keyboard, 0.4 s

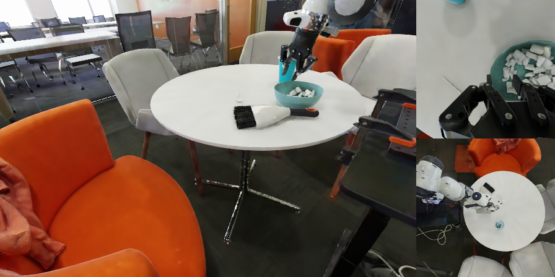R 298 254 786, -15 97 21, 59 26 -76, 43. Camera 359, -3 56 83, 100 6 0

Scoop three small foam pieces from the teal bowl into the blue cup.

> a3 f19 s7 q1 j1
